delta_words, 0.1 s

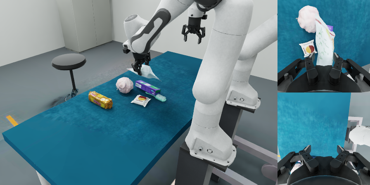R 341 407 1290, 2 100 0, 79 -2 -61, 85. L 28 519 1106, 20 95 24, 64 -31 70, 60. Camera 712, 0 52 85, 100 0 0

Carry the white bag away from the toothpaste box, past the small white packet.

L left 18 up 4 near 42 tipaway 2 tipright 1 open 1
